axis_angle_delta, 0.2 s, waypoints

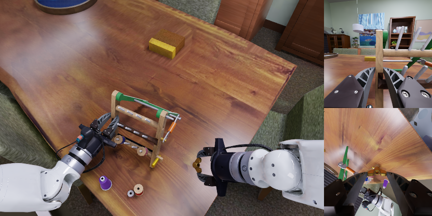R 367 -24 153, 19 56 -80, -88 -26 -40, 44. L 453 300 148, 97 -22 2, -22 -97 0, 16. Camera 84 6 804, 56 18 -81, 30 -95 0

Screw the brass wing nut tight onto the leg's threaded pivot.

right position: 0.7 0.7 1.6; rotation: 0.90 -0.38 0.22 9.3; gripper: 0.0
left position: 0.0 0.0 0.0; rotation: 0.15 -0.90 -0.41 0.1; gripper: 0.0
